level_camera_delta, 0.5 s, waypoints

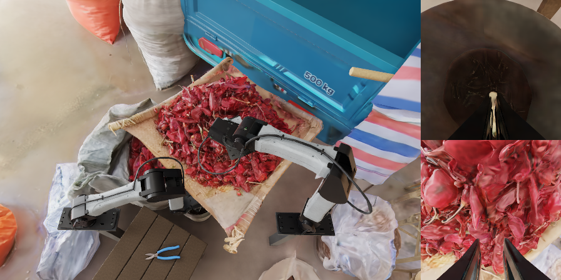R 134 774 420, 17 88 45, 91 -31 27, 27. L -31 1209 367, 31 81 50, 87 -3 -49, 7. Camera 1428, 2 87 50, 100 -3 0

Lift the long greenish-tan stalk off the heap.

R500500500500500500501 L490507502502500505512
